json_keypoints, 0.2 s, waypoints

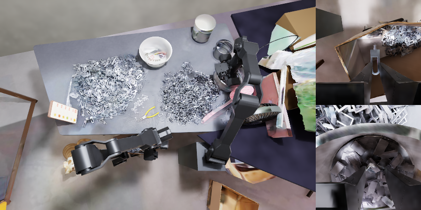R 430 -328 51, -2 1 -100, 99 16 -2, 23. L 66 85 -34, 1 2 -100, 3 100 2, 9. Camera -1 49 860, 30 0 -95, 1 -100 1
{"right": {"points": [432.5, -328.4, 170.6, 408.8, -331.2, 51.1, 451.1, -324.1, 50.2]}, "left": {"points": [64.2, 83.2, 86.4, 66.2, 99.9, -33.3, 65.4, 71.1, -33.9]}}

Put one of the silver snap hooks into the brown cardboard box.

{"right": {"points": [431.9, -328.1, 169.5, 419.2, -329.0, 49.7, 438.9, -325.5, 49.3]}, "left": {"points": [63.5, 88.3, 41.7, 66.1, 100.7, -78.0, 65.6, 80.8, -78.4]}}
